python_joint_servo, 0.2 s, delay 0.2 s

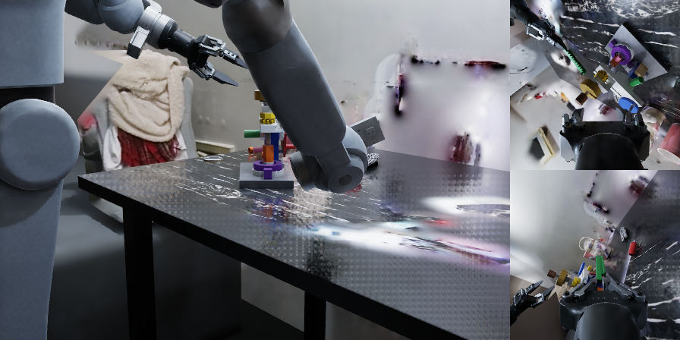R joints -39 23 -44 80 117 -6 -49, 486 -246 123, 64 77 -10, 25 -33 -91, 11. L joints -8 -35 74 -126 59 20 35, 494 4 239, 69 -53 -48, 17 77 -61, 66. Camera -278 -1018 304, 61 76 -22, 78 -62 0
right.servo_j([-0.677, 0.407, -0.762, 1.389, 2.044, -0.110, -0.852])
right.gripper.move(0.011)
left.servo_j([-0.132, -0.602, 1.289, -2.193, 1.026, 0.355, 0.608])
left.gripper.move(0.066)

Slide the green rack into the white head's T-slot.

right.servo_j([-0.641, 0.405, -0.782, 1.367, 2.082, -0.404, -0.960])
right.gripper.move(0.000)
